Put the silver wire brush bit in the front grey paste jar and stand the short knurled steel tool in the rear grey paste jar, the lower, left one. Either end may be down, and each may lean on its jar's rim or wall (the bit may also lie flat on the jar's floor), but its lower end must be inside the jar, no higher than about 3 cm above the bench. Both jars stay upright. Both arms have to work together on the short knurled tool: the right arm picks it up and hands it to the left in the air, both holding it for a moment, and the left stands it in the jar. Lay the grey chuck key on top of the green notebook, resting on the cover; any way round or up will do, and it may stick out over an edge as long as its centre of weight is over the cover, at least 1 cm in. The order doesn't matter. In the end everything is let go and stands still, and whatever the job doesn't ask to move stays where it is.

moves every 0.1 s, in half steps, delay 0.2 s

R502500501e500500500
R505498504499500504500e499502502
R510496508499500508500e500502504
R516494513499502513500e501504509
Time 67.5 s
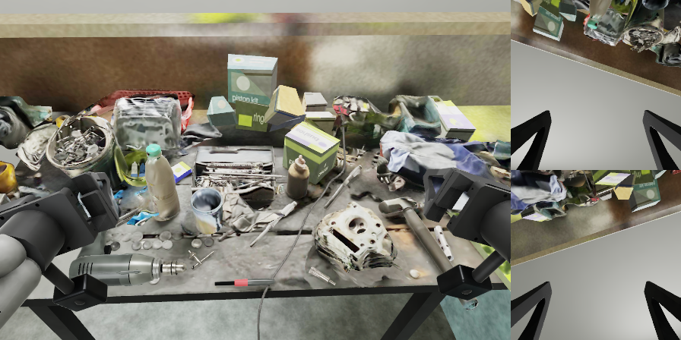C546 R570590332496538592405470509089e613635248 L444589326494537593407531481089e410636239

R524488516500502515500e500506511
R531486519499504519500e501506513
R535486525498504523500e502506516
R538486528499504525500e502508518
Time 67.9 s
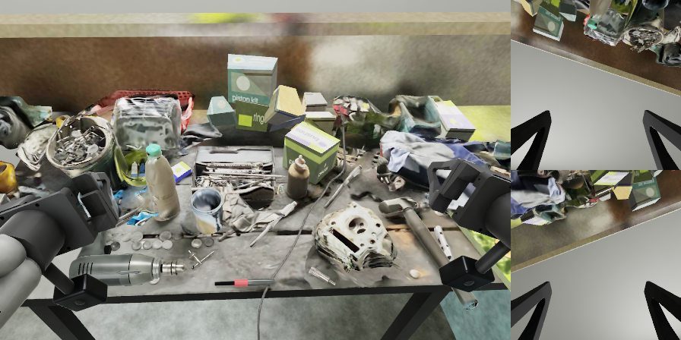C546 R573590335494539592407464509089e613636250 L444589326494537593407531481089e410636239

R541486531498504527500e500510522
R543486534497504529500e501510524
R545488539496504531500e500508528
R544492541496504533500e499510530
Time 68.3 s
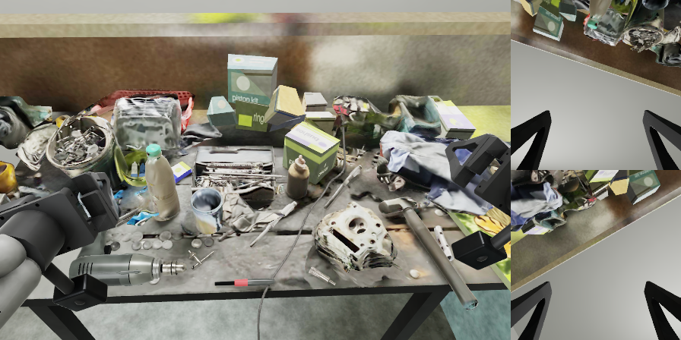C546 R578588340490540591413452512089e614636254 L444589326494537593407531481089e410636239

R544498545493502534500e500510532
R540500550493502534500e499508536
R536504555491502535500e498506538
R527508558489500534500e496504542
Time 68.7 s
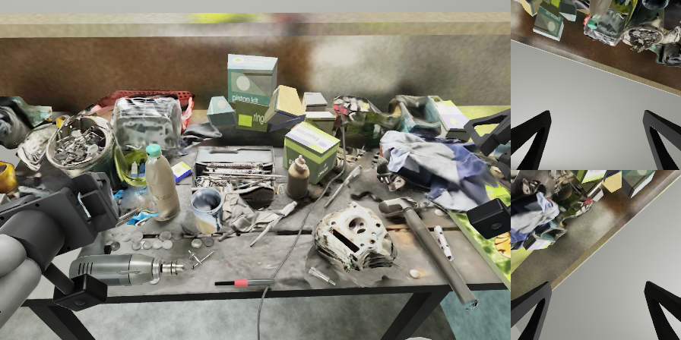C546 R587587351482542589428433517089e614638261 L444589326494537593407531481089e410636239

R521512562487498533500e495502545
R510518566487496533500e494502547
R501522569485496533500e492500548
R489526571481494531500e491498550
